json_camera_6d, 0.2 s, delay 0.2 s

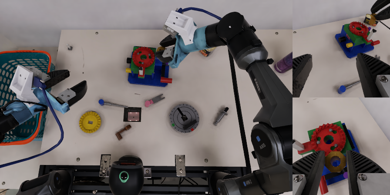R 52 -165 589, -62 -4 78, 42 -86 29, 33. L -222 -55 531, 57 -54 62, 82 46 -35, 69. Camera 685, -1 -29 -96
{"right": {"position": [0.052, -0.165, 0.589], "rotation": [-0.663, -0.504, -0.553, 0.418, -0.863, 0.285], "gripper": 0.033}, "left": {"position": [-0.222, -0.055, 0.531], "rotation": [0.102, -0.708, -0.699, 0.816, 0.461, -0.348], "gripper": 0.069}}

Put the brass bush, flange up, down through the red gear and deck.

{"right": {"position": [0.011, -0.171, 0.589], "rotation": [-0.671, -0.473, -0.571, 0.393, -0.880, 0.267], "gripper": 0.000}, "left": {"position": [-0.222, -0.055, 0.531], "rotation": [0.102, -0.708, -0.699, 0.816, 0.462, -0.348], "gripper": 0.069}}
